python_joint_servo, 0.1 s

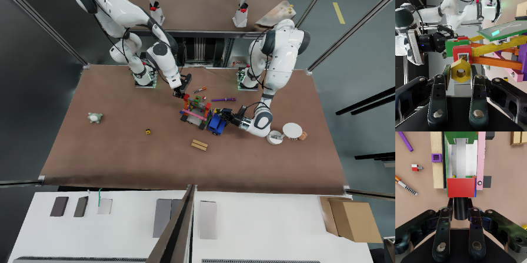R joints 53 -5 -4 -127 6 133 -19, 352 -94 283, 4 18 -98, 91 -42 -4, 24. L joints -17 31 9 -108 -84 75 -125, 472 155 280, -43 -90 2, 5 -4 -100, 30. Camera 877 25 1053, -31 0 -95, -2 100 0
right.servo_j([0.924, -0.094, -0.072, -2.225, 0.102, 2.314, -0.335])
right.gripper.move(0.024)
left.servo_j([-0.305, 0.549, 0.161, -1.888, -1.466, 1.315, -2.190])
left.gripper.move(0.030)

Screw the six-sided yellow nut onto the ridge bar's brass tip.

right.gripper.move(0.000)
left.servo_j([-0.325, 0.510, 0.165, -1.940, -1.466, 1.363, -2.231])
left.gripper.move(0.000)
